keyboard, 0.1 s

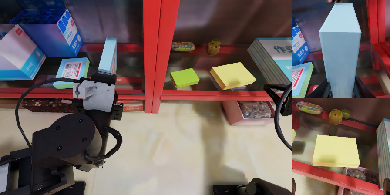R 348 238 188, -12 48 87, 96 -16 22, 98. L -107 261 205, 0 6 100, 97 23 -1, 25. Camera 375, 0 85 52, 100 0 0

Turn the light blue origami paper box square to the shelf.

R> a7 s4 i2 q3 l2 L> f1 j11 x13
